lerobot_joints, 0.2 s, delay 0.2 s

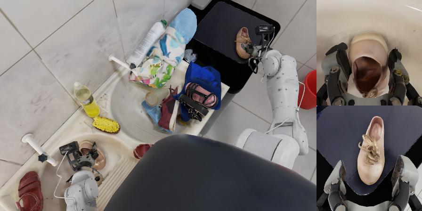R joints -112 -51 157 -74 -43 -13 33, 188 -862 69, 62 -64 -46, -73 -68 -5, 87. L joints 52 -75 -39 -70 47 3 -23, 545 0 -62, 64 -53 -56, -54 -83 16, 66. Camera 152 -14 892, 24 -34 -91, -81 -58 0
{"right_j1.pos": -111.9, "right_j2.pos": -51.5, "right_j3.pos": 157.3, "right_j4.pos": -73.5, "right_j5.pos": -42.8, "right_j6.pos": -12.7, "right_j7.pos": 32.9, "right_grip.pos": 72, "left_j1.pos": 52.1, "left_j2.pos": -75.3, "left_j3.pos": -38.9, "left_j4.pos": -69.8, "left_j5.pos": 47.0, "left_j6.pos": 3.1, "left_j7.pos": -23.2, "left_grip.pos": 55}

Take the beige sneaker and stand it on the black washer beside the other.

{"right_j1.pos": -114.8, "right_j2.pos": -52.3, "right_j3.pos": 158.7, "right_j4.pos": -76.7, "right_j5.pos": -41.3, "right_j6.pos": -11.7, "right_j7.pos": 34.5, "right_grip.pos": 73, "left_j1.pos": 52.1, "left_j2.pos": -75.3, "left_j3.pos": -38.8, "left_j4.pos": -69.8, "left_j5.pos": 47.0, "left_j6.pos": 3.1, "left_j7.pos": -23.2, "left_grip.pos": 21}
